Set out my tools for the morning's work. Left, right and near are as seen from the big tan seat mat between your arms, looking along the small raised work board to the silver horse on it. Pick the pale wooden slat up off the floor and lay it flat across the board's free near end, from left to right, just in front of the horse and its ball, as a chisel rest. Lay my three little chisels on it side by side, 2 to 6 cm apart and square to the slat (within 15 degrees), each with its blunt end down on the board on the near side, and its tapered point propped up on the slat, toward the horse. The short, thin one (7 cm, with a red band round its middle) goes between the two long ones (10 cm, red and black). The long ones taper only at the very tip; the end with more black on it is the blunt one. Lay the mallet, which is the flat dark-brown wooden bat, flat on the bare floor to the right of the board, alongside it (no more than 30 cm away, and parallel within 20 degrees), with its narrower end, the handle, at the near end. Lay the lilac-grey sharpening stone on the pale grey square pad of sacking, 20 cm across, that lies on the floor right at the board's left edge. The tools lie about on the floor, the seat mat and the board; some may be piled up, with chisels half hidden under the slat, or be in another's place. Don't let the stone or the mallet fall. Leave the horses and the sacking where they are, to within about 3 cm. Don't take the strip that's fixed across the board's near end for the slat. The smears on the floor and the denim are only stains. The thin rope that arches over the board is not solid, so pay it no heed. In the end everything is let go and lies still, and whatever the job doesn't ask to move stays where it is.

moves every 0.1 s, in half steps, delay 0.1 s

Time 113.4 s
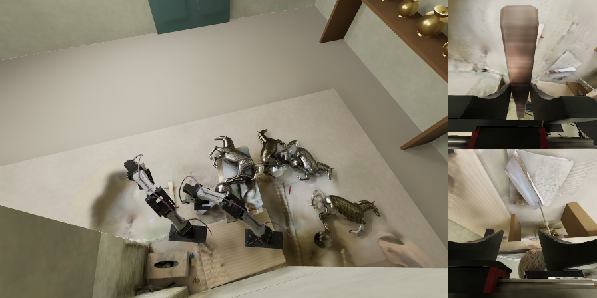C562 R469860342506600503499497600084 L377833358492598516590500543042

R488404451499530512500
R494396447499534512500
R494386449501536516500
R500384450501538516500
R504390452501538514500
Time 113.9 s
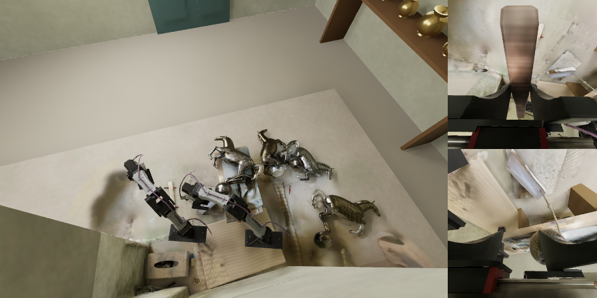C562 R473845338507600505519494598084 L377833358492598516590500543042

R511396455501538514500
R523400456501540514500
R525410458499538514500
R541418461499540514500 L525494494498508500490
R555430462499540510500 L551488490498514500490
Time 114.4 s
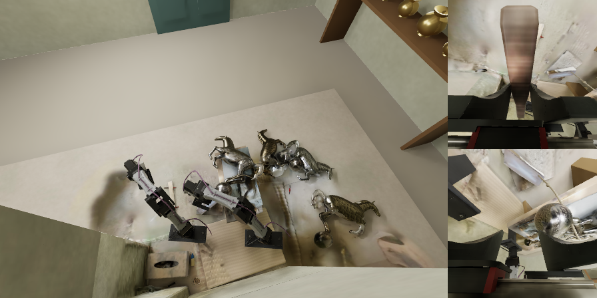C562 R477829334503600508541491591084 L377833358492598516590500543042

R563444465496538506500 L561484489498518500490
R568458471496538506500 L577480488498522500490
R574472472496536506500 L585482488498528500490
R582474472496536506500 L596486483496530498490
R558478472496526506500 L569492489496524498490
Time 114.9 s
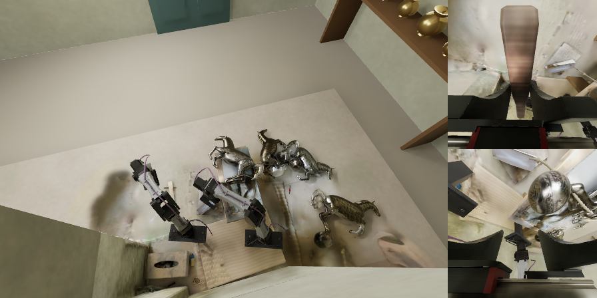C562 R493822333505599510562489578084 L390828355493598517594501534042

R558484476497524508500 L567492491496522498490
R568492477495526508500 L573496488496522498490
R582496480495530508500 L590494483494526498490
R562492483497524508500 L571494485496522500490
R560494480497522508500 L569494487498520500490
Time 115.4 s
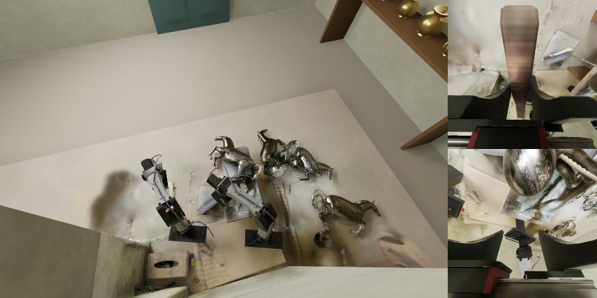C562 R508820334506599511576489564084 L404823354496598517598500520042

R566498481497524508500 L575498484496518498490
R580498482497528508500 L588498481494520498490
R560496482497522510500 L569500485496514498490
R558498482497522510495 L567500485496512500490
R563504483497522510495 L574502482494510500490
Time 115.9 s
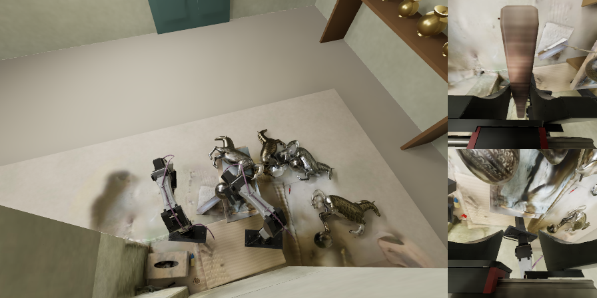C562 R522819335506599512586489550083 L417820352498598519600500508042

R575504484497524510500 L588502479492512499490
R554502482497516510500 L566504481494508500490
R551502484497514510500 L562506481494506502490
R557506486497516510500 L568508479492506501490
R569508487497522512500 L582506478492508501490
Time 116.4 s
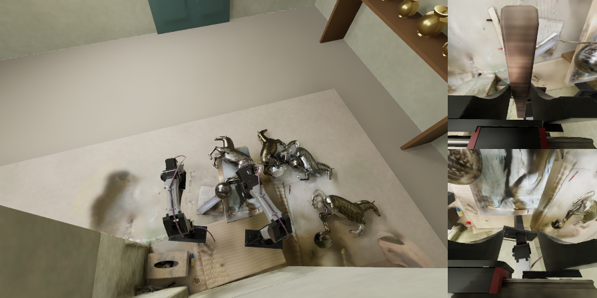C562 R539819337508599513594489531080 L433818350502598519600498498042

R547506486499514512500 L562506483494504502490
R545506485499512512500 L560508480494504504490
R549508488499514514500 L564510479494506504490
R561508491499518514500 L578510478494508504490
R539508489499512514500 L558510480494504504490
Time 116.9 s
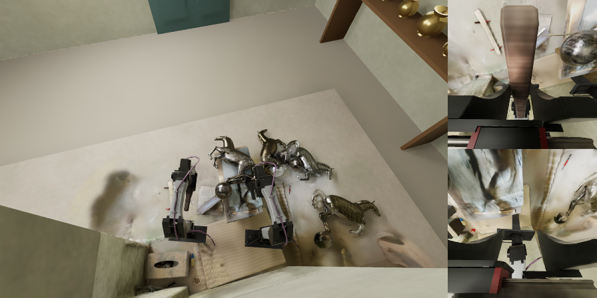C562 R556820338510599513599488511080 L448816348505598518599497489042

R537510491499510516500 L558512480494506504490
R543510493501514518500 L563512483496508506490
R554512496503518518500 L575512484496514506490
R532512496501510516500 L557512488498508506490
R530514500501508516500 L557512494498510506490
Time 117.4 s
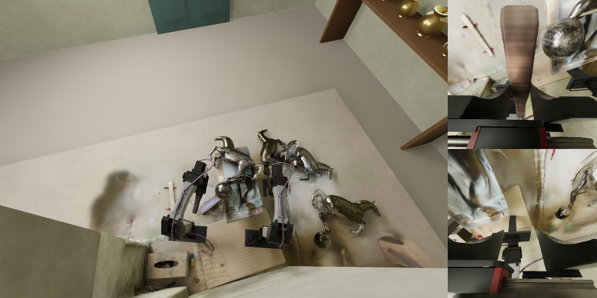C562 R571820339511598514599490492080 L463816344508598517598496480042

R538514507501512518500 L564514497500512506490
R551514512503518518500 L578514498500518506490
R533506515507512517500 L564510505502514504490
R534500523511512517500 L566510507504514504490
R540498527511514517500 L572512507504518504490
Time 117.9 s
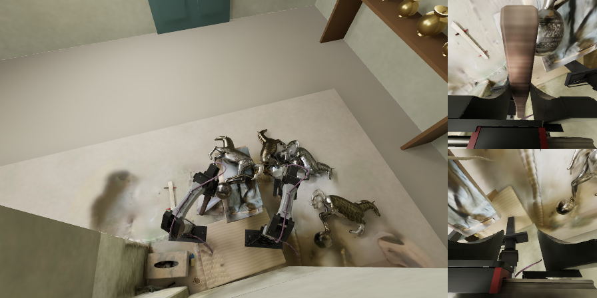C562 R584823338510599511597493477080 L475818341509598515595496468042

R554500530513518517500 L586514505504524504490
R534502527511512515500 L566514505504518504490
R506498523511502513500 L568516505506520504490
R484496521511496513500 L576518504506522504490
R476494520511494513500 L590522503506528502490
